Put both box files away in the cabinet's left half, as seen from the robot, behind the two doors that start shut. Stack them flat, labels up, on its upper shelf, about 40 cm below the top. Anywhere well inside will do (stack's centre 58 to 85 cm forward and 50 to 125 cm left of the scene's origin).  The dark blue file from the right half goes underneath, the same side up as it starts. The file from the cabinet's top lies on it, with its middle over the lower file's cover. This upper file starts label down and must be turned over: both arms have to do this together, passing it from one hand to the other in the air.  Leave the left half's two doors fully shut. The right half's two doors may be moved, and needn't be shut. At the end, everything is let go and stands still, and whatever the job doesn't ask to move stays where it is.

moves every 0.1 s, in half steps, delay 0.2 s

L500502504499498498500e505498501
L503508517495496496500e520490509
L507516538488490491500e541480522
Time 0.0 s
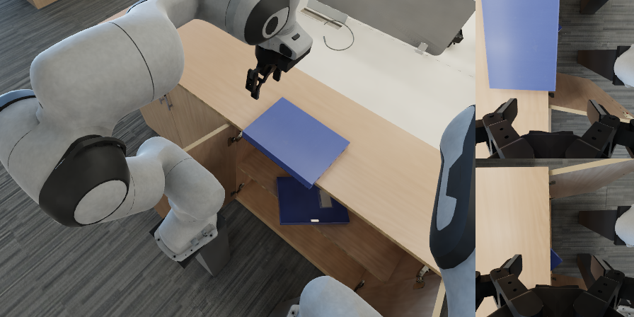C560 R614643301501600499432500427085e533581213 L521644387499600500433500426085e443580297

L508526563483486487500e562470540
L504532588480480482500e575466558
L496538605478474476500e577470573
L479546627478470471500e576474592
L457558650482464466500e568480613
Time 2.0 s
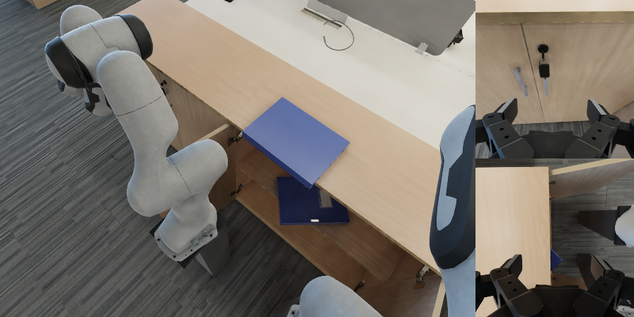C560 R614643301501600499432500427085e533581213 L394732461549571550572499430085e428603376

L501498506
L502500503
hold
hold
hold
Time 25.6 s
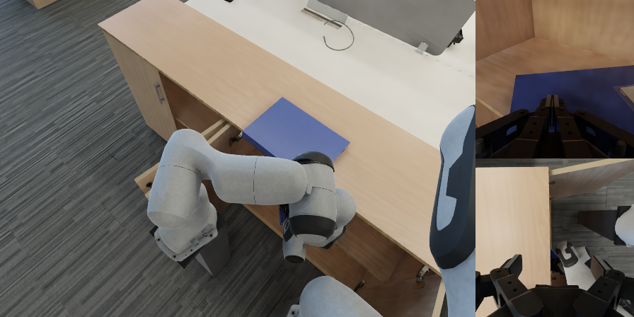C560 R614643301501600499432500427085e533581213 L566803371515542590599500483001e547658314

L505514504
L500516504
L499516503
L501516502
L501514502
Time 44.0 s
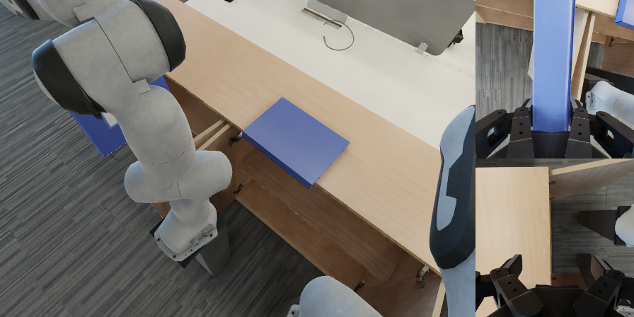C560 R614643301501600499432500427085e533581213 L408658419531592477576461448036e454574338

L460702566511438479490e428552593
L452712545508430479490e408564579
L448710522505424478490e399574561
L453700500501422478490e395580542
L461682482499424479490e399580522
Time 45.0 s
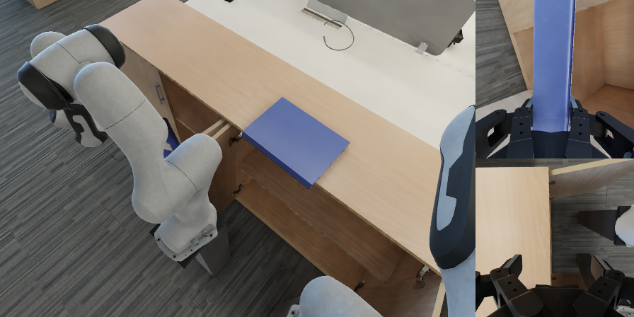C560 R614643301501600499432500427085e533581213 L391751427552577537564436543036e414605365

L499498503
L501496502
hold
hold
hold
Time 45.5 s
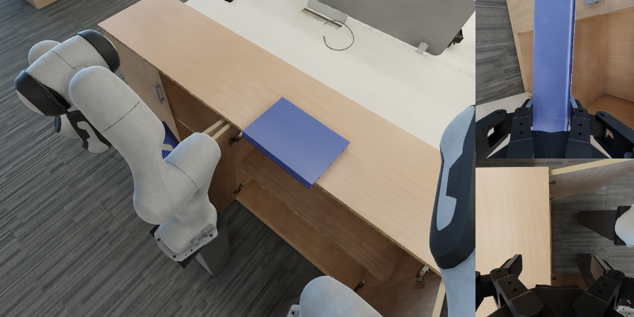C560 R614643301501600499432500427085e533581213 L390755426550577540559436549036e411608364

hold
R499510522501506502460 L517512509506496494490
R496518544501512506460 L534524517513494490490
R496526563502514508460 L548536522515492486490
R499524564502514508460 L547538523515490486490
R497522560503514505460 L543534528517488485490
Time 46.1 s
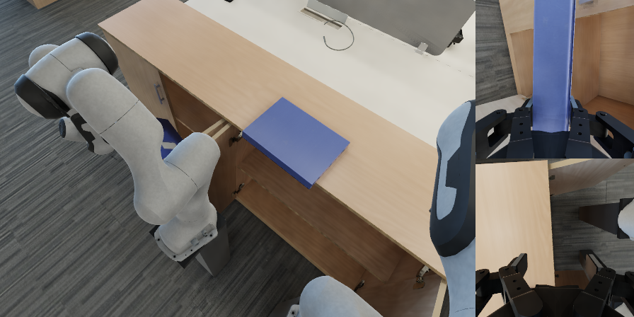C560 R614646307499600499428499431068e536579216 L395758428553572546554430547036e409611364

R495522561501516506460 L544534527517488485490
R496524563502516508460 L545536524517490485490
R498524562502516508466 L544534527517490485490
R498524562504516507475 L544534530515490486490
R493524562503514505485 L544538530516490488490
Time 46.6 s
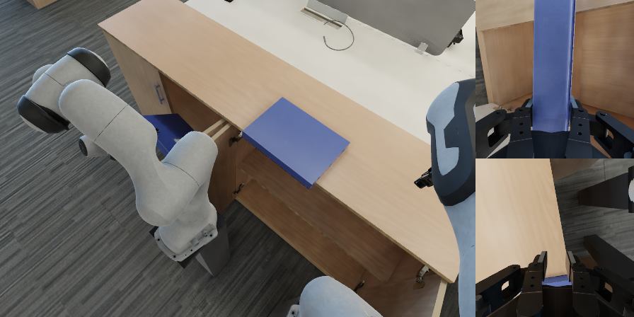C560 R613652322492600502419495442020e544574227 L408767434556557560540418542036e402622363

R496524563502514508494 L542536531514492489490
R498524562502516508500 L541536533514492489490
R496524563502516508500 L539536533513494490490
R491524562504516507500 L540536535513494490490
R485522560504516507499 L538538536511496491490
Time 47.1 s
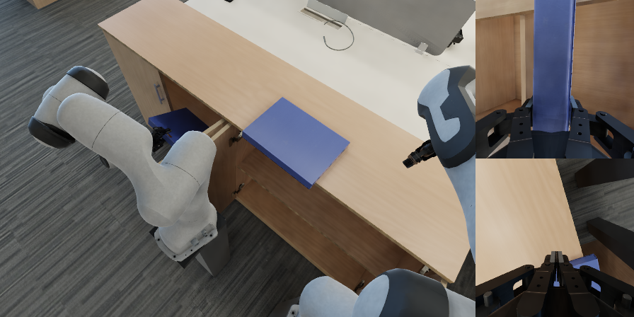C560 R612659338486599506412490454001e553572238 L419776441557543570527410534036e397637364

R485522560502516508499 L536536537509496492490
R480524559502516508499 L535536539509496492490
R476524561502516508499 L535536539510496494490
R470522555504516507499 L535540539509496495490
R467520553502516508499 L535540539509498495490
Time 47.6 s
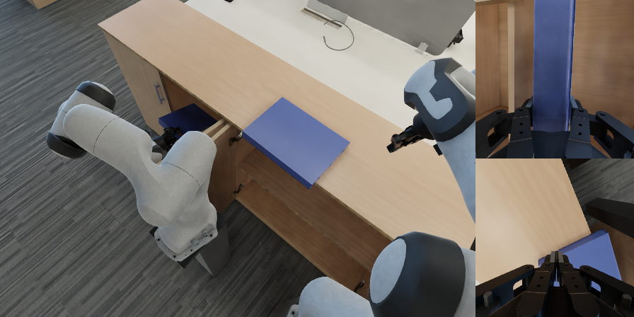C560 R608665353481598511407485467001e559572247 L429785450557533576519405526036e396653366

R464520549502518508499 L535538542509498495490
R462520549502518508499 L535538542509498495490
R459518548504516507499 L534540538509498495490
R454516544504516507499 L535538539508498493490e536558529
R450518542504516507499 L528540535506498494490e543552532
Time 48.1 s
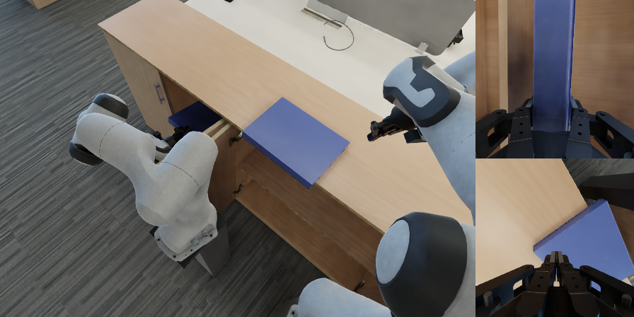C560 R600670364476596515404479480001e563572253 L438794459556525579515403521036e400667369

R450518537504516507499 L526542531505500497490
R446516535501516506499 L516544523502500499515
R447514532501514506499 L507548515498498501515
R445514533504514507499 L503544510491500505540e535518528
R446516535504516507499 L505542509485500509540e538500540
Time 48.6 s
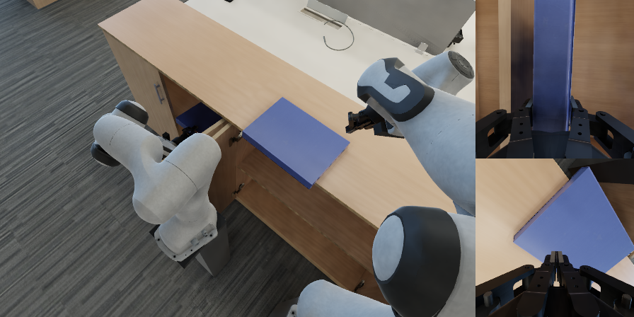C560 R585674375473594522404473494001e563573257 L445805467556520580511402517039e409681376

R447518532503516505499 L507538508482502513534
R445518533501514506499 L504538502484500512525
R449522531503512505499 L495524496491500505516
R450526530503510505499 L496510498498500501507
R452532529503510505499 Le515496514
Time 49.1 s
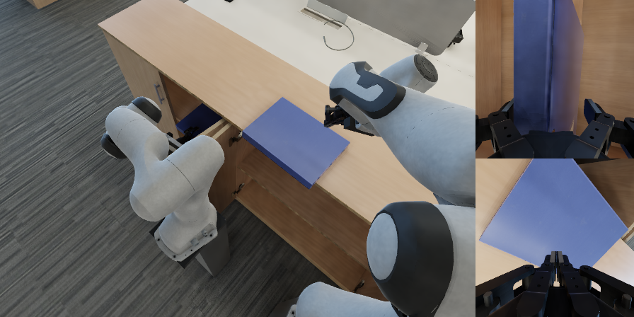C560 R571678383470591528406468506001e563574261 L446815468554534577519406528081e416682382

R450536526502508503499 Le519494519
R456540524501506502499 L491502482
R455542522 L479502466
R463542520 L462500448498498501500
R467542520500502500499 L462496446
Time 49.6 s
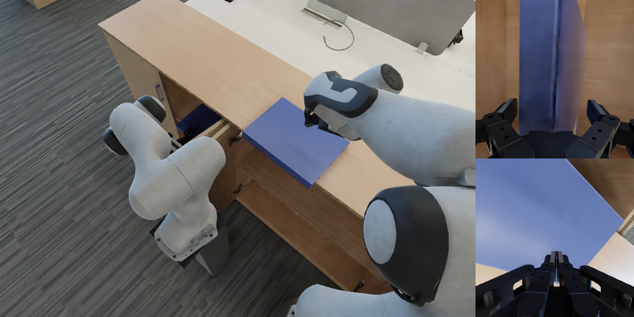C560 R558687390469590531407464512001e564576268 L445816467554535577520406529085e418681384

R482524513 L473478455495502503500e485452507
R494508506 L477462458491502505500e489430516
R503496501 L480440467489500509500
L484432474489500509500
L489438478489500509500
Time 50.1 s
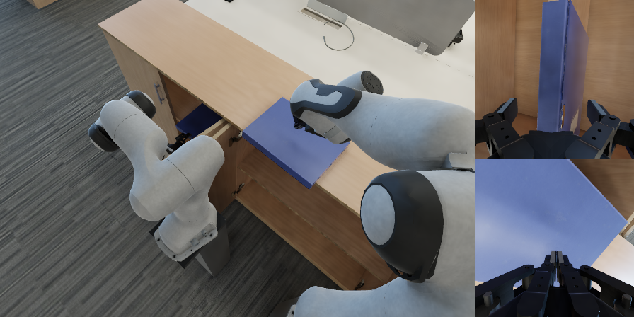C560 R553694393469590531408464513001e565579274 L436811455553540575522408533085e412671382

L488444479491500508500
L490452483491498508500
L491460485491498505500
L493468488493498504500
L495478491
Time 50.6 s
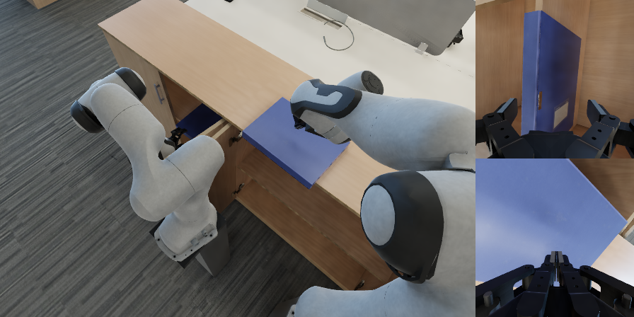C560 R553694393469590531408464513001e565579274 L433796450550550571529413541085e410651383

L493484492498500504500
L494484494
L494484494497498502500
L494486494497498502500
L494488494
